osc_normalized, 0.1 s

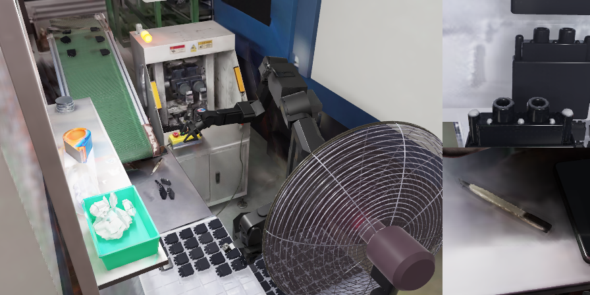R 470 -203 99, 81 16 -57, 20 -98 0, 69. L 260 602 64, 3 -1 -100, 30 -95 2, 47. Camera 468 1565 1235, -9 -82 -56, -99 11 0

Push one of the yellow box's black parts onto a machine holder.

[0.000, 0.000, 0.000, 0.000, 0.000, 0.000, -0.39, 0.000, -0.001, -0.005, 0.000, 0.000, 0.000, 0.27]
